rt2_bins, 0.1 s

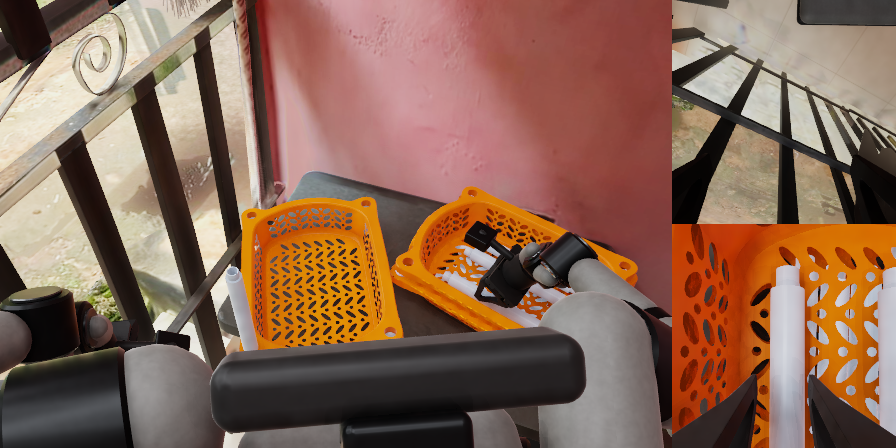R 511 -273 67, 34 36 -87, 73 -68 0, 32. L 267 302 224, -1 0 -100, -100 -1 1, 88. Camera -153 41 948, 70 -5 -72, -8 -100 -1

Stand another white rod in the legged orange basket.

0 128 128 125 128 128 128 161 128 128 128 128 128 128 5
